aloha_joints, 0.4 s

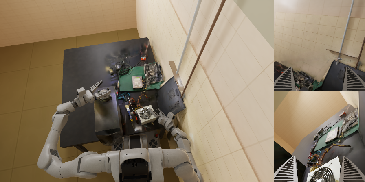R joints -115 -24 5 -103 54 -14 26, 484 -181 162, 83 51 -23, 26 -72 -65, 106. L joints 91 67 -1 -99 -71 9 -48, 564 196 458, 55 -83 -6, -81 -55 20, 118. Camera -123 -19 1537, 51 -2 -86, -6 -100 -2
[1.587, 1.162, -0.019, -1.729, -1.245, 0.155, -0.839, 0.98, -2.013, -0.421, 0.085, -1.792, 0.951, -0.251, 0.459, 0.89]

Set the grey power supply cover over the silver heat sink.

[1.187, 1.131, 0.312, -1.755, -1.369, 0.403, -0.672, 1.00, -2.013, -0.421, 0.085, -1.792, 0.951, -0.251, 0.459, 0.89]
